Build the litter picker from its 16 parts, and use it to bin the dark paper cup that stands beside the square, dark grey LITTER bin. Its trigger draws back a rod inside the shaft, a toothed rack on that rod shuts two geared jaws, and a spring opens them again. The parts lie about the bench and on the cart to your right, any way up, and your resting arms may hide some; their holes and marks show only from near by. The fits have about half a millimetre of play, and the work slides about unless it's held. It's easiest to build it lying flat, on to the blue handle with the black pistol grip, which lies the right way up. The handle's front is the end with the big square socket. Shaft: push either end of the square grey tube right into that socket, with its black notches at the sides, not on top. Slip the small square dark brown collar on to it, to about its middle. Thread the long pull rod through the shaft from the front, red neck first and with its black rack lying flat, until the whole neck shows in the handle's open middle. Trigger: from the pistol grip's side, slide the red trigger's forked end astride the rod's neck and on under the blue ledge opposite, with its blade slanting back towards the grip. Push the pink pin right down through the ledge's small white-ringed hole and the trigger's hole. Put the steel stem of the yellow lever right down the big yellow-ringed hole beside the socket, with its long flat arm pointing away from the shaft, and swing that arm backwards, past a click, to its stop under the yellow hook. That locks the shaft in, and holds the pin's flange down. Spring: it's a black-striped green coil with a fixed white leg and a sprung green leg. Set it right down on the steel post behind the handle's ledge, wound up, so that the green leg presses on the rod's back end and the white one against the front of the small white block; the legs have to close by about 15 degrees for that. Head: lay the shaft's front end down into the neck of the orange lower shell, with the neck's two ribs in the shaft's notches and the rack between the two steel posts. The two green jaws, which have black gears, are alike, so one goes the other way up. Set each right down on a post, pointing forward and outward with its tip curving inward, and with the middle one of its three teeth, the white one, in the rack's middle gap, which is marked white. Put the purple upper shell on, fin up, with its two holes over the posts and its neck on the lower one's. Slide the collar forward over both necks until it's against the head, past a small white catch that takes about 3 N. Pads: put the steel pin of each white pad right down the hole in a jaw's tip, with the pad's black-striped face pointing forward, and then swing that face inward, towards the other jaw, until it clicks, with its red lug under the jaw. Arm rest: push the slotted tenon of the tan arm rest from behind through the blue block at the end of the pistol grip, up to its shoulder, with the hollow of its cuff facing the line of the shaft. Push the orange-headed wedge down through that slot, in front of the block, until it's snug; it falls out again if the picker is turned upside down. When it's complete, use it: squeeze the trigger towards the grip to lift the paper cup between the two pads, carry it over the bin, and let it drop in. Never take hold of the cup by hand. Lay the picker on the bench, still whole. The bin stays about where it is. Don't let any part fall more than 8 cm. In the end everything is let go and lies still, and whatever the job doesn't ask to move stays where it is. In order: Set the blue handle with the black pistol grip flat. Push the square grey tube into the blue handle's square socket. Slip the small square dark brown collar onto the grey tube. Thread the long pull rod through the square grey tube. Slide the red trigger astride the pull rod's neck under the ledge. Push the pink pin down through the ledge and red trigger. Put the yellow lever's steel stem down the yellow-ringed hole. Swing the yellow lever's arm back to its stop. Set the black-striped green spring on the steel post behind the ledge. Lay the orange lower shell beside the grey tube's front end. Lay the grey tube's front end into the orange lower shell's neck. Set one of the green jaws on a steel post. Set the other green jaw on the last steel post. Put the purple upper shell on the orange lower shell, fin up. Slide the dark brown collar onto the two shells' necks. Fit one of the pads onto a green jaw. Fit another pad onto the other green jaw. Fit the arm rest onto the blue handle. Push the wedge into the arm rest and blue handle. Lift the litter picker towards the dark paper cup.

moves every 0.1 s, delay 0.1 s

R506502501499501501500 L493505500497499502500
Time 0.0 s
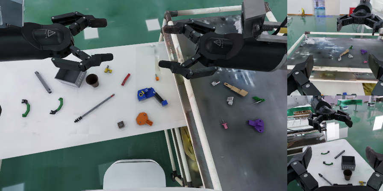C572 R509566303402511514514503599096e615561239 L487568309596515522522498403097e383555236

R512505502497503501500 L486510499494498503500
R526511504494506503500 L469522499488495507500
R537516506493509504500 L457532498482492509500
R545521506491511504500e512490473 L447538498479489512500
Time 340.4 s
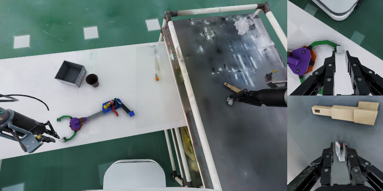C572 R626669307480594529584532456014e622547237 L403684253527593475428502431019e384555240

R500499500501500500490
hold
R502500501
R501499502
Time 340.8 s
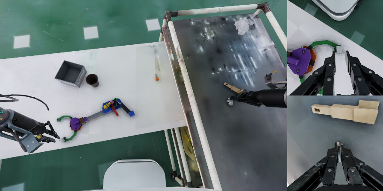C572 R625670307480594529584532456004e623547237 L403684253527593475428502431019e384555240

hold
hold
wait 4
R493496499500501502497
R486492499500501504497
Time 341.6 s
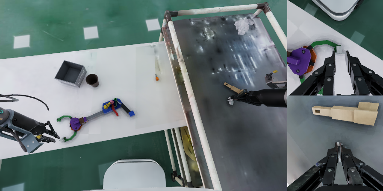C572 R625669307479593529583533456004e623547236 L403684253527593475428502431019e384555240

R472483498500502507497
R460476497500504510497
R453471497500504512497
R454470495499506513497
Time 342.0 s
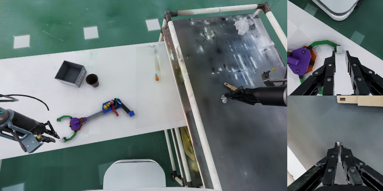C572 R611661308469590531577543452004e625543232 L403684253527593475428502431019e384555240

R451469496499507514497
R451470495498507514497
R452471496498508514497
R451472497497509515497
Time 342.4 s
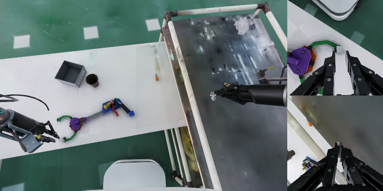C572 R590649307455583533561556444004e627538226 L403684253527593475428502431019e384555240

R451476496496510516497
R450480497496511516497
R449485497495511517497 L506498504501503499500
R449489495493511518497 L513496508502506498500
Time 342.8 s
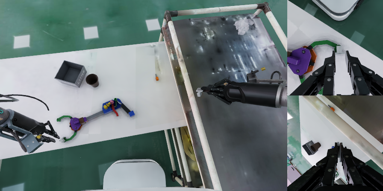C572 R569638307442572537538565434004e628535223 L404684253527593475427503431019e384555240

R448492495492511520497 L528492516505513495500
R445491495492510522497 L538489522507518493500
R445492495491509523497 L546486527508521492515
R444490496491510523497 L548486528509522493515
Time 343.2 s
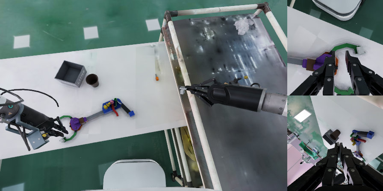C572 R549634305429558540509564424004e627540222 L416680261529593477416514447021e385555242

R443489497491510524497 L550486528510523493517
R443490496490510525497 L550486528510523493509
R443491496490510525497 L549486529510523494505
R441490496491511525497 L550486529510523494500
